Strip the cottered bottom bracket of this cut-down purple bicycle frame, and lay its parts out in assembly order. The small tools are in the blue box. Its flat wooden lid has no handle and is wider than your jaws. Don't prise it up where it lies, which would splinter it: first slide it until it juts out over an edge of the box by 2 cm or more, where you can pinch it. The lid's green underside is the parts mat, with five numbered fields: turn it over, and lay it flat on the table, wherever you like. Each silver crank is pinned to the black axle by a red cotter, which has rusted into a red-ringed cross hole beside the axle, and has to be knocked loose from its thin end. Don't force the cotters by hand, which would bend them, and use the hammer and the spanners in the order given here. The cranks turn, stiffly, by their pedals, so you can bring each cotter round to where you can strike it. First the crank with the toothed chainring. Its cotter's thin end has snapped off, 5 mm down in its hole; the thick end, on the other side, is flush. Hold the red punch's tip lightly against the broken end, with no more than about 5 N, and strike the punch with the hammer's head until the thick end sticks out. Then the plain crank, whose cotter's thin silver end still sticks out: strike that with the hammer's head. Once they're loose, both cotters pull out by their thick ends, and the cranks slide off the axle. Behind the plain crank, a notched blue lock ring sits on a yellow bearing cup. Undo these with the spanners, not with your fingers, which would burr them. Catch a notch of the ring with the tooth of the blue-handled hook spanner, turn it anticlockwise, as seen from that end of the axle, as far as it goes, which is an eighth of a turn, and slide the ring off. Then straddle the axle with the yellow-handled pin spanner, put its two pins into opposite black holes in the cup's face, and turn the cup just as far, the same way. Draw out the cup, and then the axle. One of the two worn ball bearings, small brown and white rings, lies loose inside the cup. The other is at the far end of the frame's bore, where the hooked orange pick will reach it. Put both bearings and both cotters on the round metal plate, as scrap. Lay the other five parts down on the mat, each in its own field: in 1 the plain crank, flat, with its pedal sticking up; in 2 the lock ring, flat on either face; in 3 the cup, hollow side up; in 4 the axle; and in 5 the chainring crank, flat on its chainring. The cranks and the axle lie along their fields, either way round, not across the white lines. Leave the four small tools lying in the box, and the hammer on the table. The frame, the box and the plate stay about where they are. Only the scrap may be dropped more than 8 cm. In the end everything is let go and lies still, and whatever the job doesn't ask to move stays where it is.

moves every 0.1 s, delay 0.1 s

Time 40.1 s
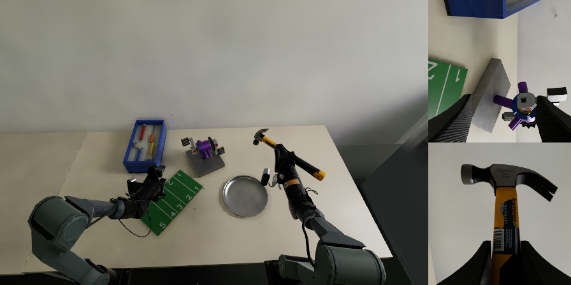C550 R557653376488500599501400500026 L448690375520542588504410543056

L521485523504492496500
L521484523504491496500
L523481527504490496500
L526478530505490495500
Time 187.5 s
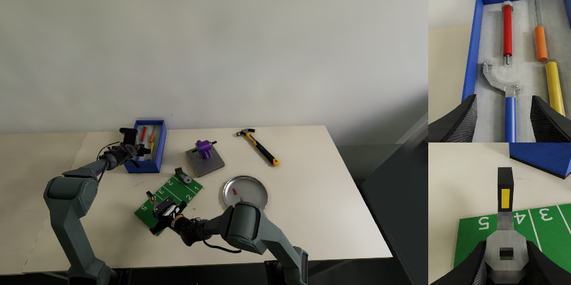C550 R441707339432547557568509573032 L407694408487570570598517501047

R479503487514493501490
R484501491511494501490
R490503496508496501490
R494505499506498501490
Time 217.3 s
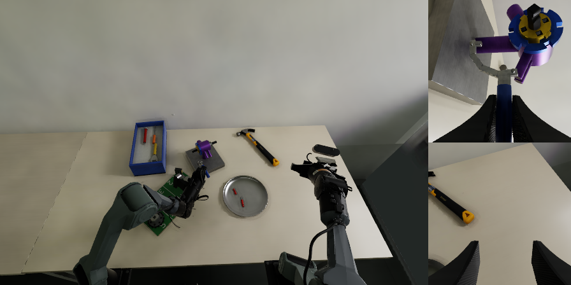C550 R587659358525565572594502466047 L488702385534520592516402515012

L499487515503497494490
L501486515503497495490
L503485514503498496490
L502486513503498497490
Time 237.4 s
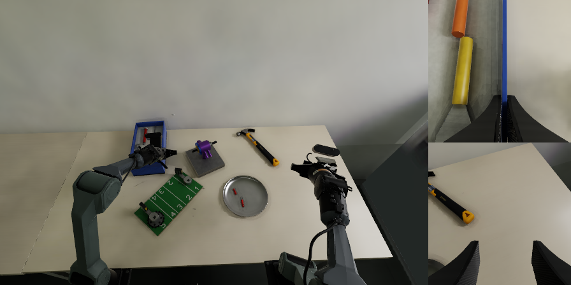C550 R587659358525565572594502466047 L436705407496580560600499508004

L489498504501504501497
L488498504501504501497
L486498505502504501497
L487498505502504502497
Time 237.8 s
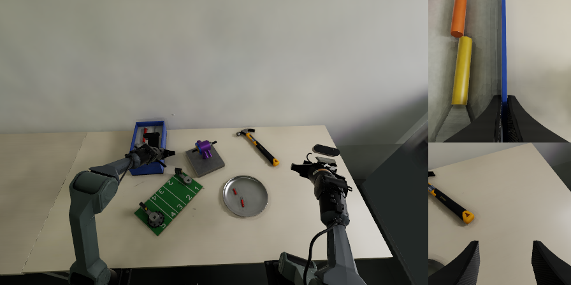C550 R587659358525565572594502466047 L434705406499580560600498504004

L486498505502504502497
L484498505502504502497
L484498505502504502497
L486498505502503502497
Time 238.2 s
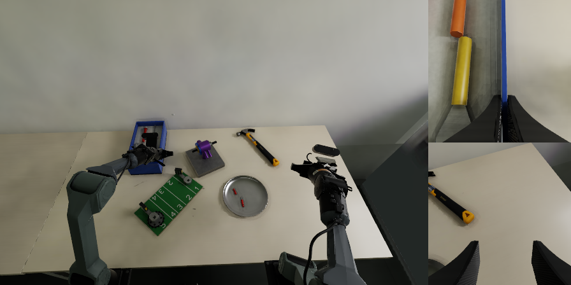C550 R587659358525565572594502466047 L433705406501580560600498501004

L488498505
L490498505
L490498505
L490498505
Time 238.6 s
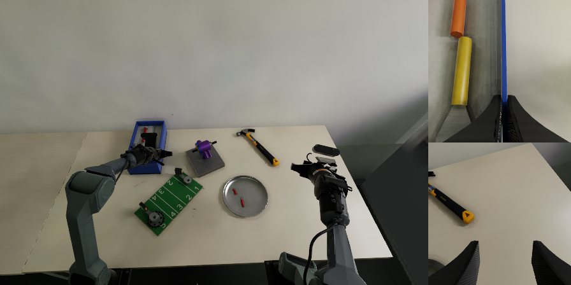C550 R587659358525565572594502466047 L432705406502580560600498500004

L490498505
L490498505
L490498505
L492498504501501501525
L495499502501501501525
L499499500500500500516
L505500498
L507501496
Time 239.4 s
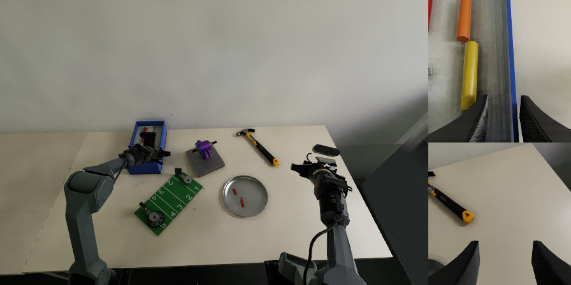C550 R587659358525565572594502466047 L430705407502580560600500498027

L507500496
L505500497
L503500498
L502500498
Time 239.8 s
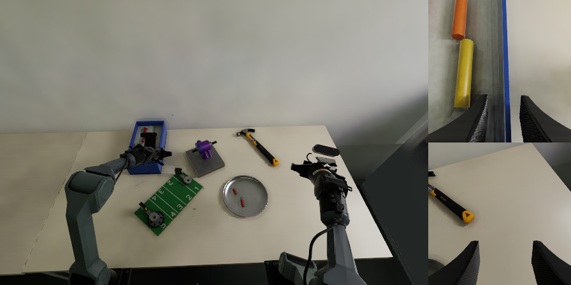C550 R587659358525565572594502466047 L432705407502580560600499499027

L502500498
L502500498
L501500498
hold
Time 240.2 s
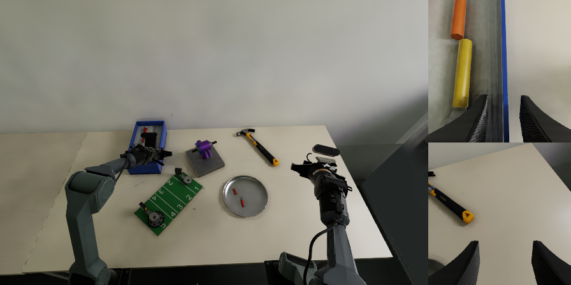C550 R587659358525565572594502466047 L432705407502580560600498499027

hold
hold
hold
L499491499499500500540
L500482500500500500540
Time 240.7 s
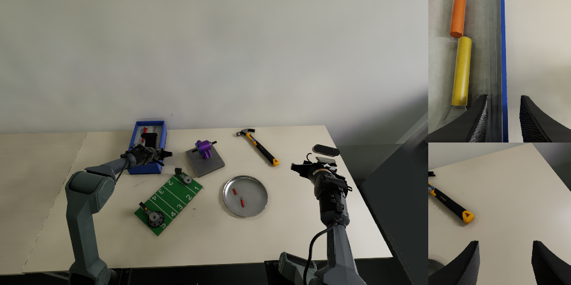C550 R587659358525565572594502466047 L432705406502580560600499499042

L500475500500500500540
L501470502501500499525
L506472500502496492511
L511475496503492486500
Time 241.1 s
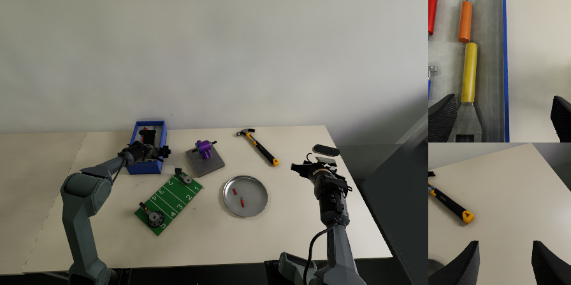C550 R587659358525565572594502466047 L432697405502580559600498500086

L515478494503489481500
L517482491503488479500
L519484492503488478500
L520485492503488477500
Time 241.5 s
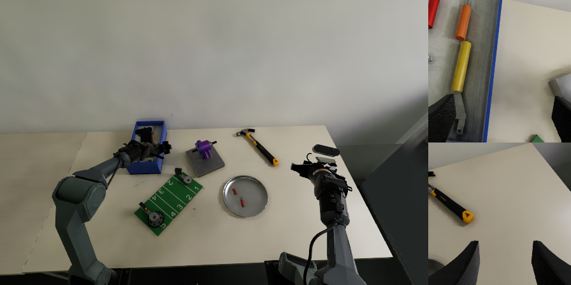C550 R587659358525565572594502466047 L436692403508578562598481511086

L520486493502488477500
L520487494502488477500
L520489495502488478500
L520491495502488478500
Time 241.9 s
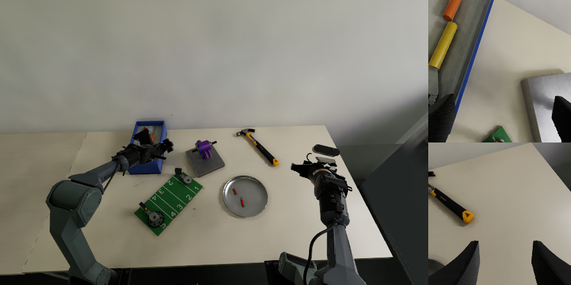C550 R587659358525565572594502466047 L443688399518574565587457525086

L520493496502488478500
L520494497501487477500
L520495498501487477500
L519496499500487478500
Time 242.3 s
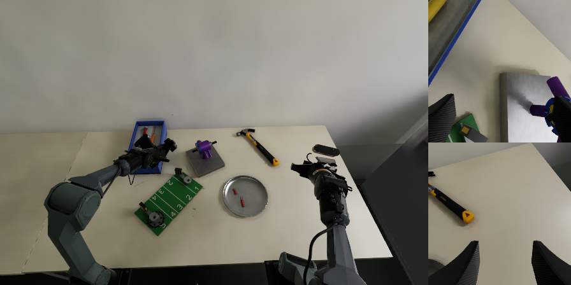C550 R587659358525565572594502466047 L450688397524569568570439537086

L519498500500487478500
L519499501500487478500
L519500502499487478500
L519502502499487479500
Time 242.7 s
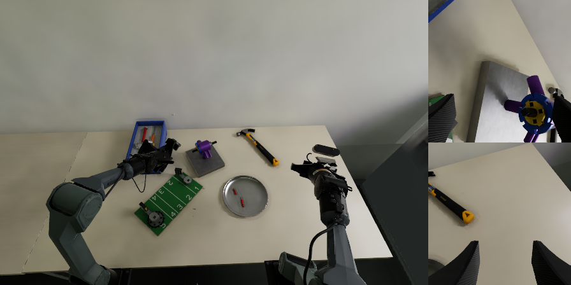C550 R587659358525565572594502466047 L456687396530564571549426546086

L519504503498487479500
L519506504497486480500
L519507505497486480500
L519507506497487480500
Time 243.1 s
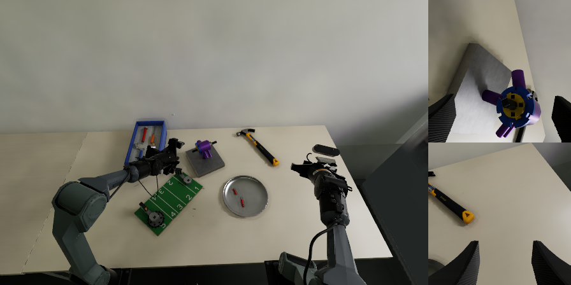C550 R587659358525565572594502466047 L462688396533559574527419553086

L520505508498487480500
L521504509498486479500
L521502510499487481500
L518500510499488483500
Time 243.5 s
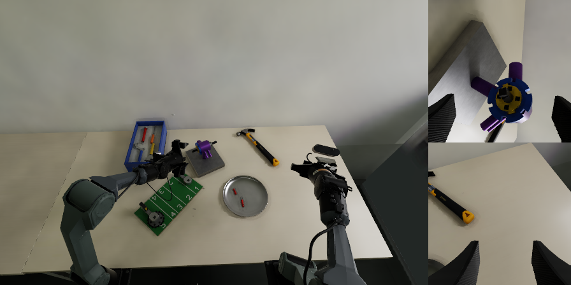C550 R587659358525565572594502466047 L470690397534555577498419559086

L515500510500490486500
L508499509501493491500
L507500508501494492500
L506500508500494493500
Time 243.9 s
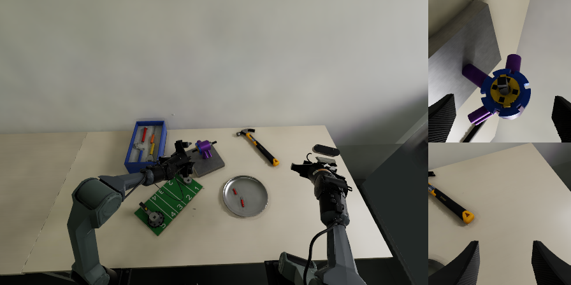C550 R587659358525565572594502466047 L474690398534552578485421559086

L508500507500494492500
L509500507500494492500
L508501507501494492500
L506500507501495494500
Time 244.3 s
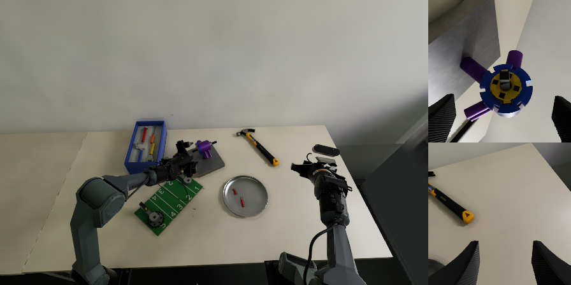C550 R587659358525565572594502466047 L477691398534550579476423559086

L503500507501496496500
L501499507502497498500
L500499507502498499500
L500500506
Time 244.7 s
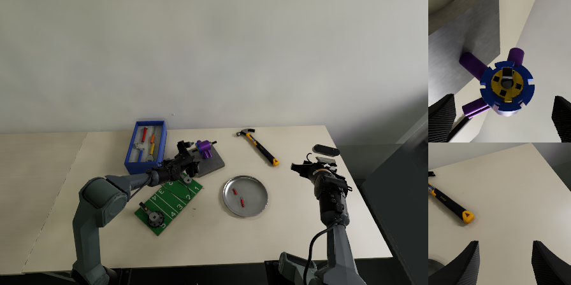C550 R587659358525565572594502466047 L478691398534549580471424559086

L500500506
L499500506
L499499505
L499499503
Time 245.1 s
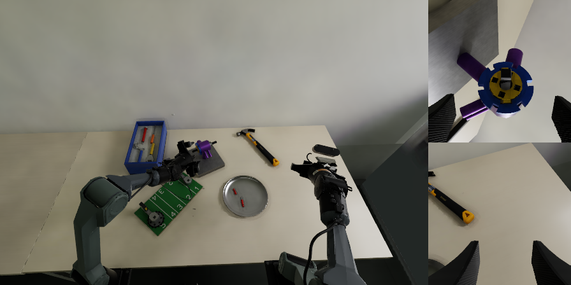C550 R587659358525565572594502466047 L478691399533549581471424558086

hold
hold
hold
hold
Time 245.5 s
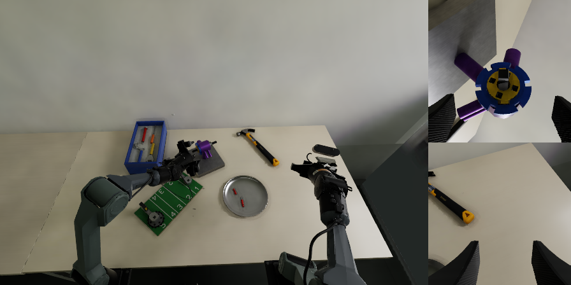C550 R587659358525565572594502466047 L478691400533548581470424557086

L501504508
L503507514501499500500
L503508515
L502508513
L501506511
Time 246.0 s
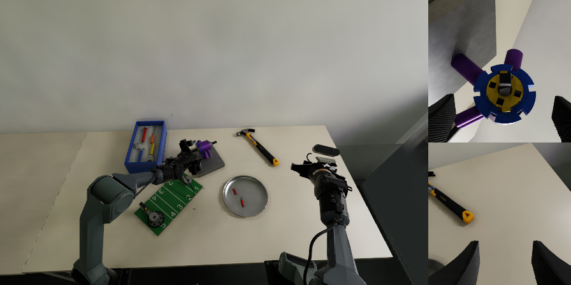C550 R587659358525565572594502466047 L480693403533547582470423557086

L500505510
L500504507
L500504507
L500504507
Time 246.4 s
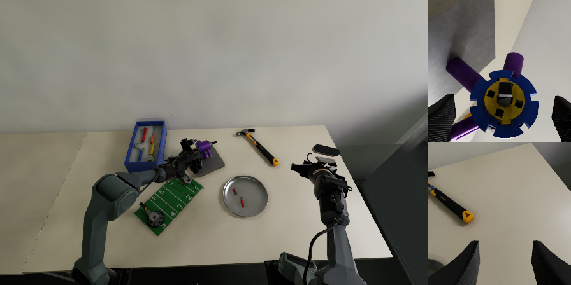C550 R587659358525565572594502466047 L481695406533547582469423556086

L500504506
L500504505
L500504504
L499504503
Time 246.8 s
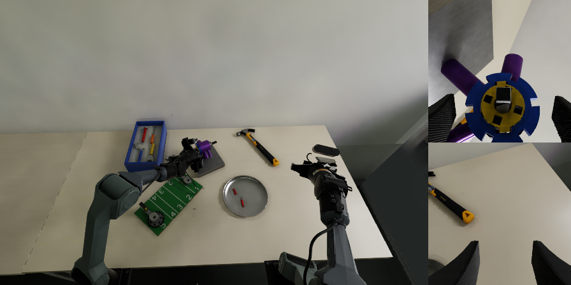C550 R587659358525565572594502466047 L481695408533546583469423555086

L498503501
L498503500
L498503499
L499503499
L499502499
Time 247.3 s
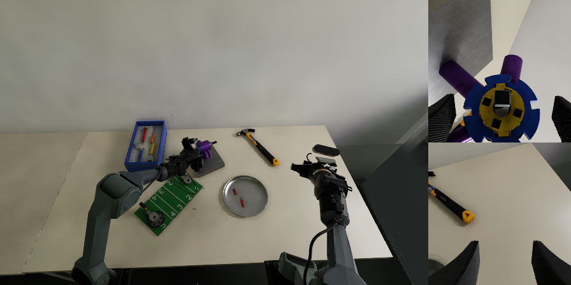C550 R587659358525565572594502466047 L481696409533546582470423556086

L499502499
hold
hold
hold
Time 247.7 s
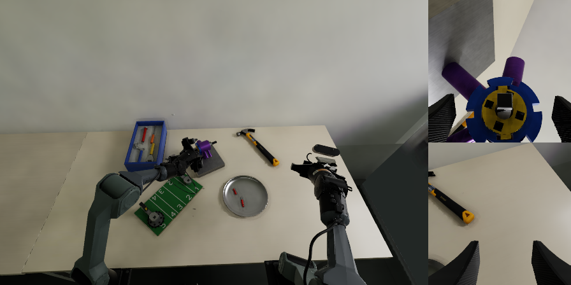C550 R587659358525565572594502466047 L481696409533547582470423556086

hold
L500500500499500499460
L500500500499500499460
L500500500500500499460
L501499500500500500460
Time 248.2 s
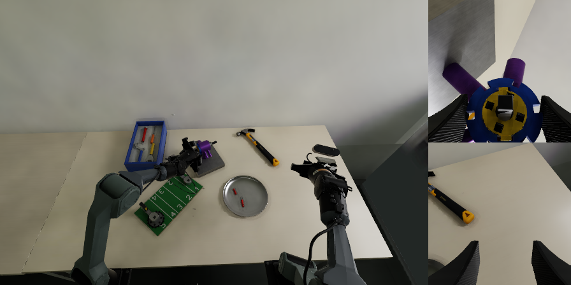C550 R587659358525565572594502466047 L481696409533548582469424557062

L500499500500500500460
L500499500500500500460
hold
hold
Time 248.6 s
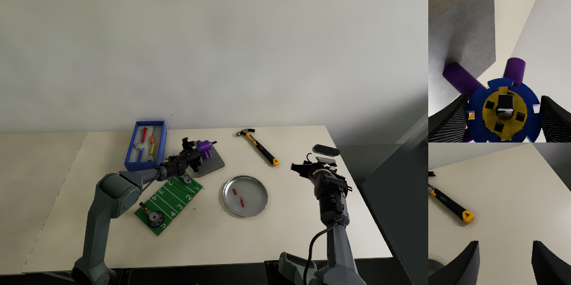C550 R587659358525565572594502466047 L481696409533548582469424557062

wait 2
L499498500
L498497499501500500490
L496497498
L494497497
L492498497
L492497496
L491497496
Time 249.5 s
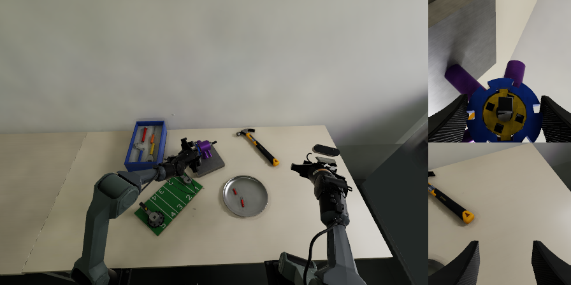C550 R587659358525565572594502466047 L479697408533548581469424558062

L491498496
L491497496
L491496496
L490493498503500500490
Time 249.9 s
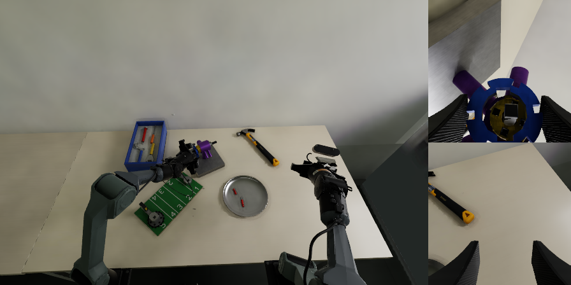C550 R587659358525565572594502466047 L477698406533550580469425559062

L490492498504500500490
L492492499504500500490
L492493498503500499490
L492493498503500499490
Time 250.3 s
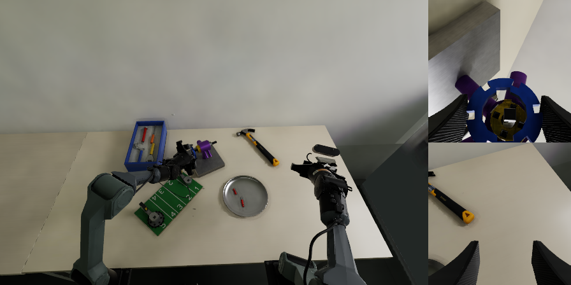C550 R587659358525565572594502466047 L474698405533549581470425558062

L491493498503500499490
L492492498503500500490
L492492498503500500490
L492492498503500500490
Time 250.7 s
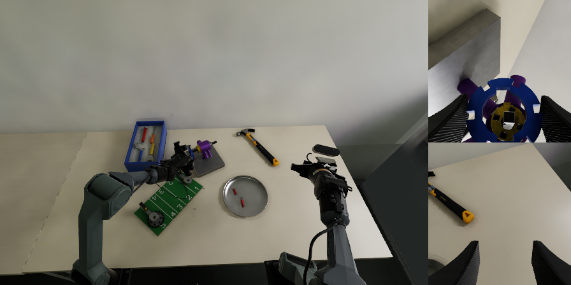C550 R587659358525565572594502466047 L472698403533550580470425559062

L491493498503500500490
L493493498503500499490
L495493499503500499490
L498493500503500499490
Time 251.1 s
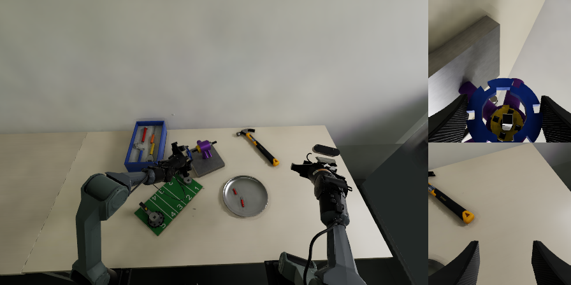C550 R587659358525565572594502466047 L470698402533550580469425559062

L499493501503500500490
L499493501504500500490
L499493501503500500490
L499494501
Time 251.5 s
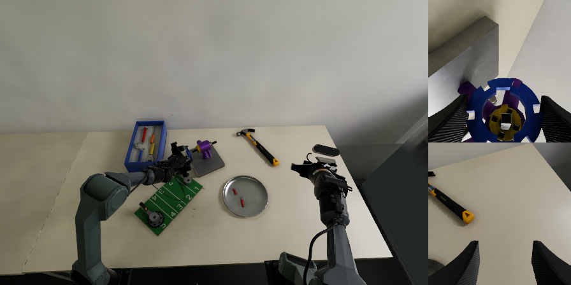C550 R587659358525565572594502466047 L469697402533549581469425558062

L500496500
hold
hold
hold
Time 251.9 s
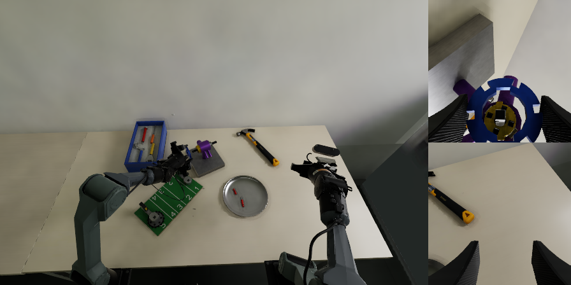C550 R587659358525565572594502466047 L469696403533547582469424557062

hold
L499500493502504506490
L499499487505508513490
L499499483506512518490
L499499482507513520490
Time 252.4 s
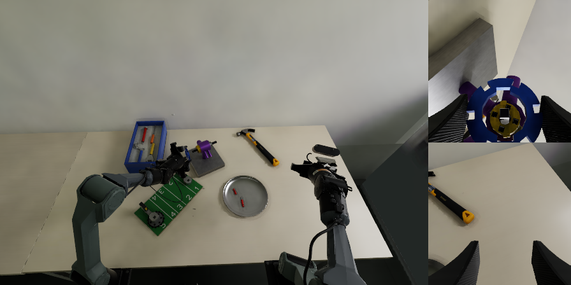C550 R587659358525565572594502466047 L468696400533548581478420556062

L499499482507514520490
L500500481506514520490
L500501482506514520490
L500501482506514520490
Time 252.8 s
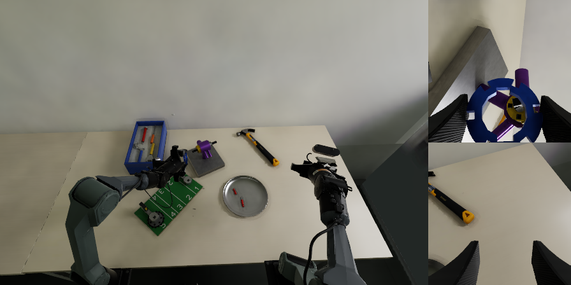C550 R587659358525565572594502466047 L466695394534550580507414551062

L500503481506514520490
L499504481505513520490
L499505482505513520490
L499505483505513520490
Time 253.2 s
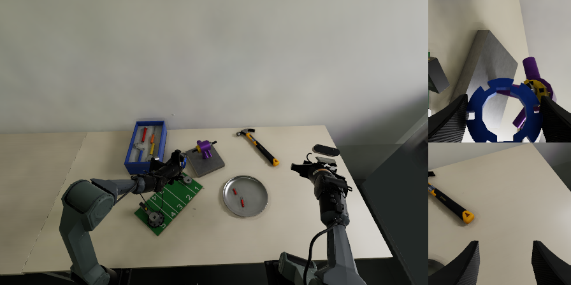C550 R587659358525565572594502466047 L465695389535552578534416541062

L499507483505513520490
L498508483505513520490
L498509483505513520490
L498508484505513520490
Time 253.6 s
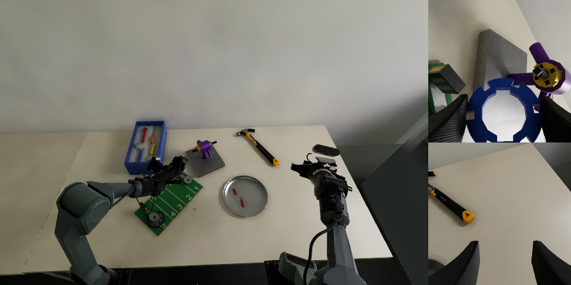C550 R587659358525565572594502466047 L464696384534555576555422531062

L498508485505512520490
L498508486505512520490
L497509486505512519490
L497510487505513519490
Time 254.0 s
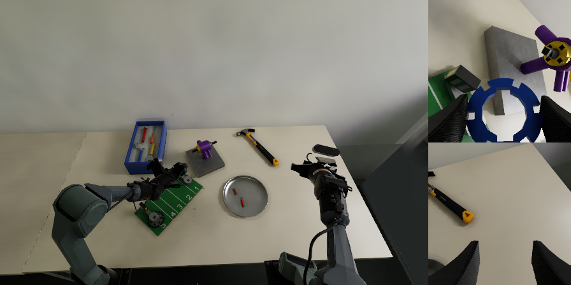C550 R587659358525565572594502466047 L462699379532558575577438515062

L497511487506513519490
L498510488506513519490
L498511489506512519490
L497512489506512519490
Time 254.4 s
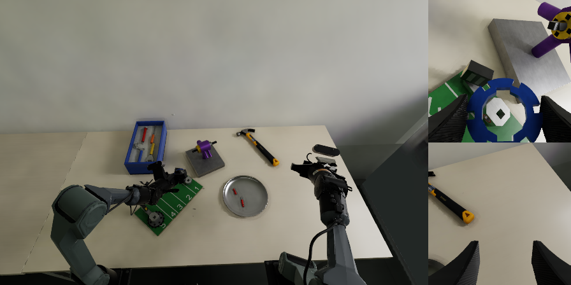C550 R587659358525565572594502466047 L460702376531561573589453501062

L497512490506512519490
L497514490506512520490
L497515490506512520490
L496517490505512520490
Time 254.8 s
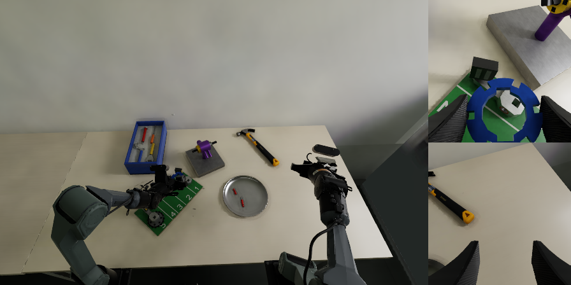C550 R587659358525565572594502466047 L459704373529561573595474484062

L496522490504512519490
L497523491504511517490
L498520493502508513490
L501518496501505508490
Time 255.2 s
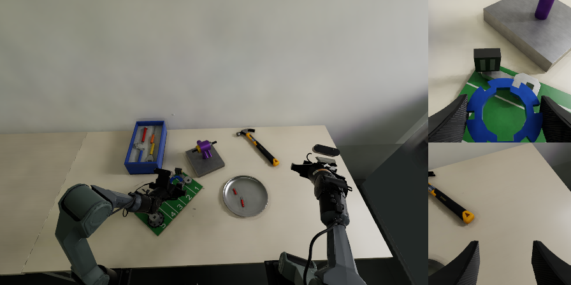C550 R587659358525565572594502466047 L457709370526563574595497470062

L503517497500502504490
L503517498
L503516498
L503515498
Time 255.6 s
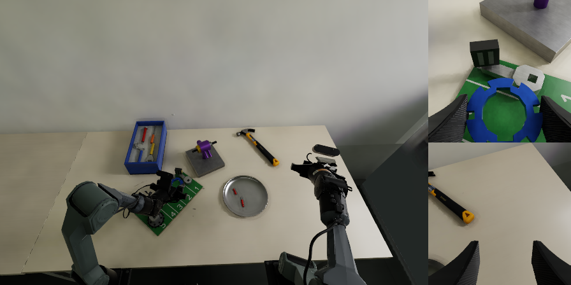C550 R587659358525565572594502466047 L457712371525563574595501468062

L504515499
L504513499
L504509498
L504506499
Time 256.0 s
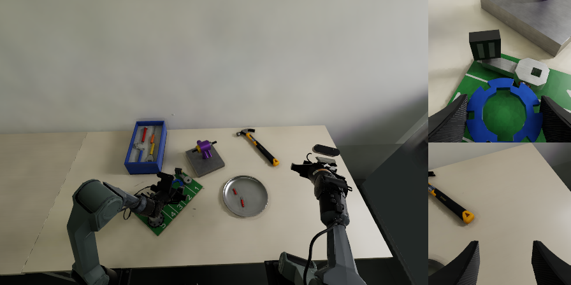C550 R587659358525565572594502466047 L456715370524563574595501468062

L504505499
L504505499
L504505499
L503504499
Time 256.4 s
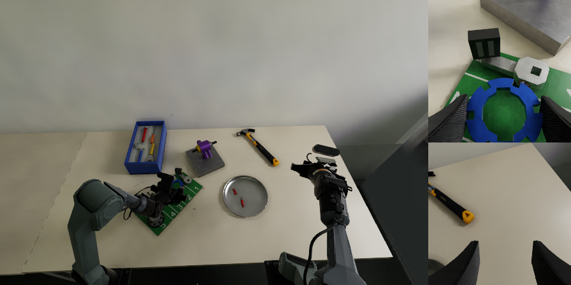C550 R587659358525565572594502466047 L457715370524563573595501468062

L503502500
L502501501
hold
hold
